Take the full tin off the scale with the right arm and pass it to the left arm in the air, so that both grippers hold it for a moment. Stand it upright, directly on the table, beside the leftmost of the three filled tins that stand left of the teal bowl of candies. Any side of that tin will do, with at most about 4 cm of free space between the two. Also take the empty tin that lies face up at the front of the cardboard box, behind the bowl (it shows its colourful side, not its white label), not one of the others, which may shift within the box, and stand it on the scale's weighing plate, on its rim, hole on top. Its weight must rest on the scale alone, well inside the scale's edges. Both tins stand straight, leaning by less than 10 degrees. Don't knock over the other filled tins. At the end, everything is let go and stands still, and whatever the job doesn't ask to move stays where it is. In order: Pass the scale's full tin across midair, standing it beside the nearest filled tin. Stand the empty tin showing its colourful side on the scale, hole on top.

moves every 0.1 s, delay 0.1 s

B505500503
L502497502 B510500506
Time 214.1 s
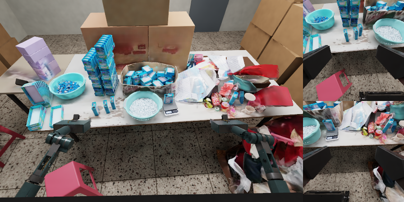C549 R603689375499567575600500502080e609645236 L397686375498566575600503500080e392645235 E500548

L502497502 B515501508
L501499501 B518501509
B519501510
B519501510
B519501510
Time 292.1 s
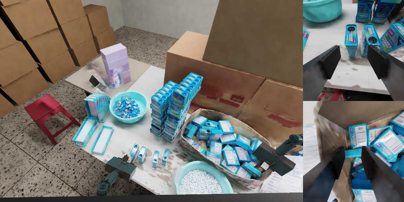C549 R656721311493599488438505578029e675588262 L468732331528564571593500463047e392643228 E500548

hold
hold
hold
R503504496
R505508493
R506510491
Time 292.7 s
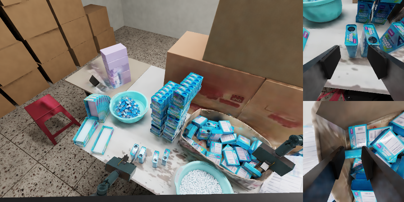C549 R656722311493599488438505578029e675589261 L468732331528564571593500463047e392643228 E500548

R507510491
R506510492
R506509492
R503505495
R504502494
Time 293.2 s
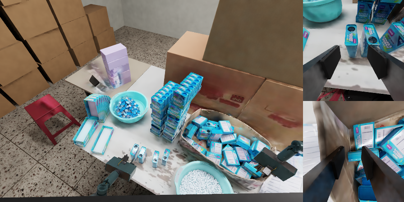C549 R659727307492599488438505578029e675590260 L468732331528564571593500463047e392643228 E500548

R505500493
R506499493
R506500495
R508501496
R508500497
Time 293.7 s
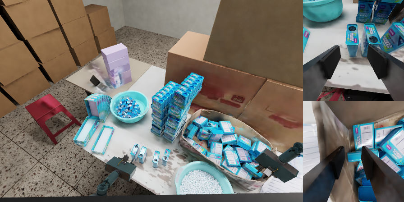C549 R660727306491599489438503578029e675590259 L468732330528564571593500463047e392643228 E500548

R507500498
R507500497
R506500497
R505501497
R505501498
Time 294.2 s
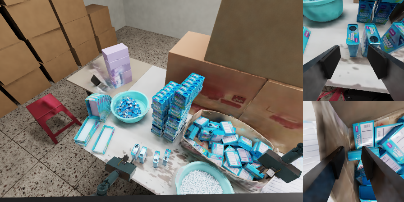C549 R663727305491599489438503579029e676589258 L468732331528564571593500463047e392643228 E500548

R506500497
R505500497
R505500497
R505500497
R506501497
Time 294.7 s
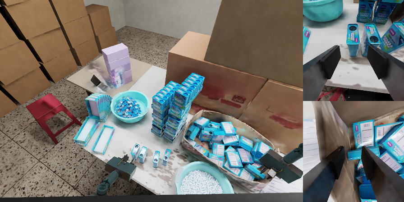C549 R665727305491599489438503579029e676589258 L468732331528564571593500463047e392643228 E500548

R506501497
R506500497
R505500497
R505500497
R503500497
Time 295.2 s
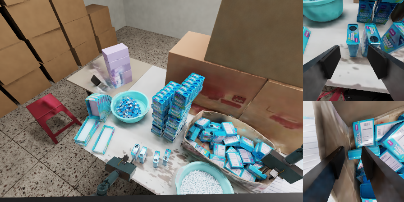C549 R667727305491599489438503579029e676589257 L468732331528564571593500463047e392643228 E500548

R502501498
R502501498
R501500498
R501500498
R502500498
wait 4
R502500499
R504500499
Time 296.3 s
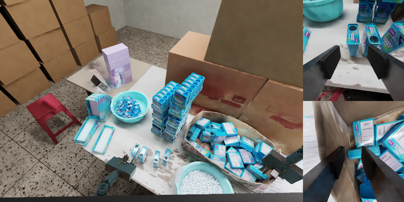C549 R668727304491599489438503579029e676589257 L468732331528564571593500463047e392643228 E500548

R505500499
R506501499
R505500500
R504500500
R504500500
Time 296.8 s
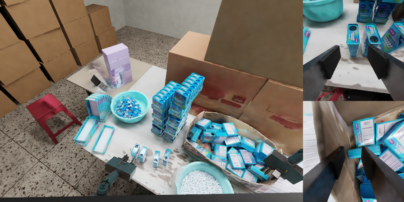C549 R670727304491599489438503578029e676589257 L468732331528564571593500463047e392643228 E500548

R505500499
R505500500
R505500500
R505500500
R504501500
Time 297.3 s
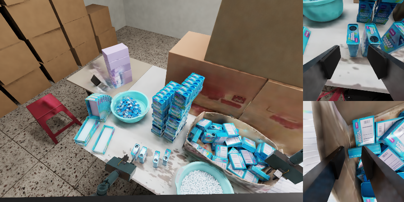C549 R673727304491599489438503579029e676590257 L468732331528564571593500463047e392643228 E500548

R503501500
hold
hold
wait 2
R491501503500499500500e499502502
R465502515500496501500e493508510
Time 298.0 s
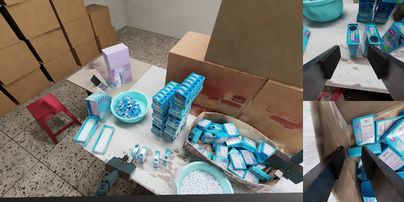C549 R673727304492599489438504578029e675591258 L468732331528564571593500463047e392643228 E500548

R434502530500493502500e486514520
R412498544501491502500e478519529
R402490555504489500500e473519536
R403482559507488498500e471515538
R414476557509490497500e471510536
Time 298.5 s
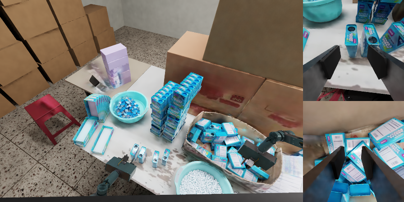C549 R637726321496599489426504567029e667597269 L468732331528564571593500463047e392643228 E500548

R432476548509493497500e476506529
R458482530507495498500e485503518
R482492512503498500500e494501507
R496498503
hold
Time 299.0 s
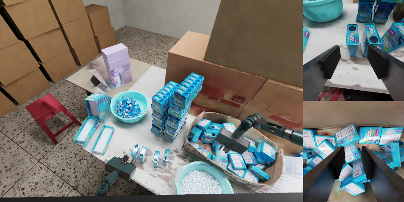C549 R612717338499600500419499559029e657600280 L468732331528564571593500463047e392643228 E500548

hold
hold
R499500501500523500533
R500500500500544500533
R499500500500549500512
R499500500500549500500
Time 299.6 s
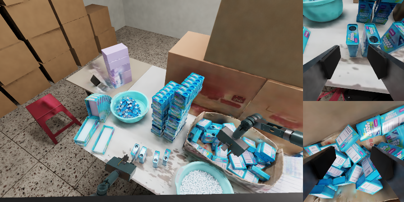C549 R612717337500600500452500588062e657601279 L468732331528564571593500463047e392643228 E500548

R499500500500549500500
R500500500500549500500
R499500500500527500500
R499500500500506500500
hold
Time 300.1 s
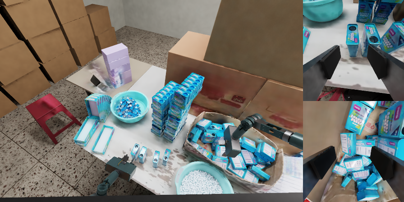C549 R612717337500600500522500598062e656603277 L468732331528564571593500463047e392643228 E500548

hold
R501502500e499501500
R504509499497500501500e496502503
R508516498494499501500e490504508
R512521497493500501500e485506511
R513524496492500501500e482507513
R514524496491500501500e478507515
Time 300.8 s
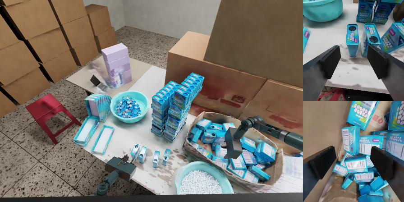C549 R617725335499600490522510597062e652605280 L468732331528564571593500463047e392643228 E500548

R513522496491500502500e476507516
R513519496493500503500e477506515
R513515497494501502500e479504513
R512512498495501501500e481503512
R506508499497501502500e485502509
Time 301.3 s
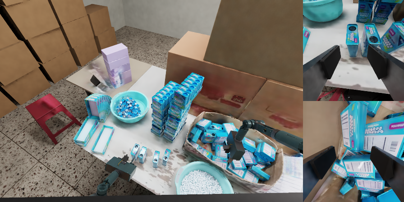C549 R625735333496597477521524595062e641608287 L468732331528564571593500463047e392643228 E500548

R504504499e493501504
Re498500501
hold
hold
hold
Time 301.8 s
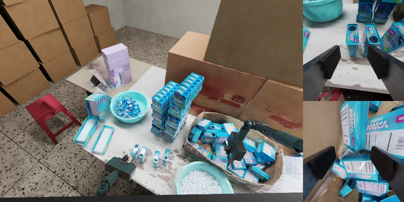C549 R627737333494596474521526594062e638609289 L468732331528564571593500463047e392643228 E500548

hold
R498504500
R497509500501499500500
R496510499
R497508498501500500500
R497508499
R498507499501500499500
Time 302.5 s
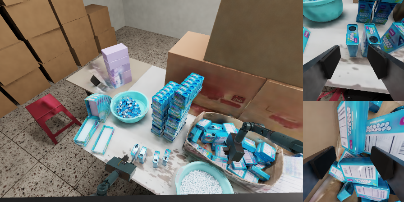C549 R626741333495597476521525595062e635610289 L468732331528564571593500463047e392643228 E500548

R497506499
R498506499
R498506499501499500500
R498504500
R500503499
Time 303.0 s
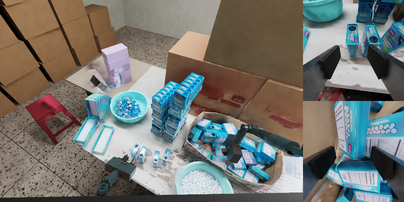C549 R624744333495597478520523595062e632612289 L468732331528564571593500463047e392643228 E500548

R499503499
R499504499
R500505499
R500503499
R499503499
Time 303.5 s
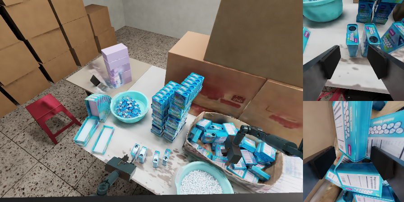C549 R625746332495597478520523595062e630613289 L468732331528564571593500463047e392643228 E500548

R499504499
R499504499500500500495
R499503500500500500495
R499502500500500500494
R499502499500500500494
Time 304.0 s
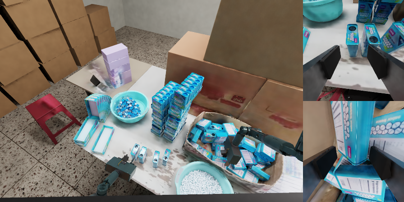C549 R624747332495597478520523595057e628614290 L468732331528564571593500463047e392643228 E500548

R499502499500500500494
R500502500500500500494
R500501500500500500494
R499501500500500500494
R500501500500500500494
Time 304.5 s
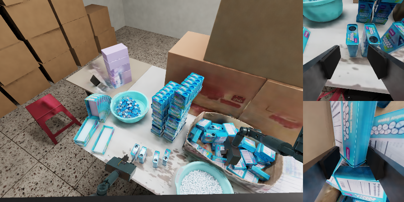C549 R624748331496597478520523595046e626614290 L468732331528564571593500463047e392643228 E500548

R499500500500500500494
R500500500500500500494
R500500500500500500494
R500500500500500500494
R500500500500500500494
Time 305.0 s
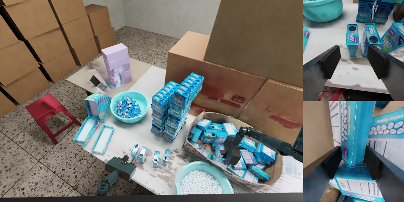C549 R624748332496597478520523595040e626614290 L468732331528564571593500463047e392643228 E500548

R500501499500500500507
hold
hold
R500494499
R501488498
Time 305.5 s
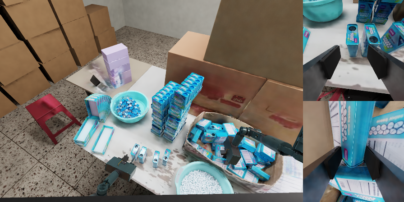C549 R624748332496597478520522595039e627614290 L468732331528564571593500463047e392643228 E500548

R502489497
R504489497500500500507
R503488498
R500500500500500500507
R500500500
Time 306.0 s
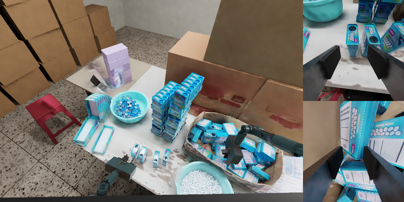C549 R624743331495597478519523596035e637611287 L468732331528564571593500463047e392643228 E500548

R498497500500500500507
hold
R501500500500501500507
hold
R500500500500501500507
